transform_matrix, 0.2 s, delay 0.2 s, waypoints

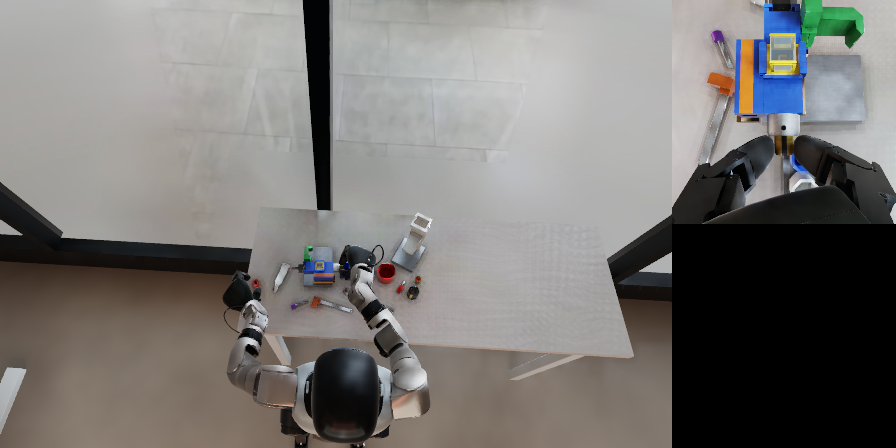R 383 16 101, -1 48 -88, 100 6 2, 15, tips -11 72 126, -11 95 124, -47 42 59. L 335 301 37, 59 -17 -79, 63 70 32, 34, tips 8 62 125, 9 104 132, 45 42 56. Camera -99 14 1254, 48 3 -88, 6 -100 1
right matrix: -0.063 0.998 -0.011 0.383 0.874 0.060 0.483 0.016 0.482 0.021 -0.876 0.101; gripper: 0.015; thumb: -0.011 0.072 0.126; index: -0.011 0.095 0.124; middle: -0.047 0.042 0.059
left matrix: -0.501 0.633 0.590 0.335 0.689 0.704 -0.171 0.301 -0.524 0.321 -0.789 0.037; gripper: 0.034; thumb: 0.008 0.062 0.125; index: 0.009 0.104 0.132; middle: 0.045 0.042 0.056

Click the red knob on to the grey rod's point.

right matrix: -0.064 0.998 -0.010 0.382 0.874 0.061 0.482 0.016 0.481 0.022 -0.876 0.101; gripper: 0.001; index: -0.011 0.096 0.124
left matrix: -0.657 0.520 0.546 0.338 0.471 0.849 -0.241 0.298 -0.589 0.099 -0.802 0.033; gripper: 0.043; index: 0.009 0.105 0.132
